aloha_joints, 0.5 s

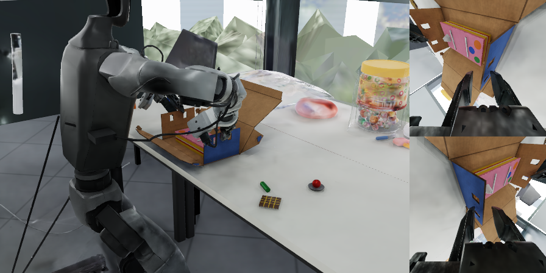R joints -55 -89 60 -17 -37 -35 11, 260 -127 78, 35 58 -73, 3 78 63, 30. L joints -55 84 -63 -25 35 -21 -21, 259 87 77, 37 -58 -73, -4 77 -63, 30. Camera -351 -951 479, 52 77 -37, 83 -56 -1
[-0.966, 1.466, -1.099, -0.444, 0.619, -0.371, -0.370, 0.35, -0.963, -1.556, 1.054, -0.289, -0.653, -0.603, 0.191, 0.35]

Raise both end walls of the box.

[-0.970, 1.452, -1.092, -0.460, 0.604, -0.373, -0.358, 0.35, -0.969, -1.535, 1.048, -0.302, -0.645, -0.612, 0.178, 0.35]
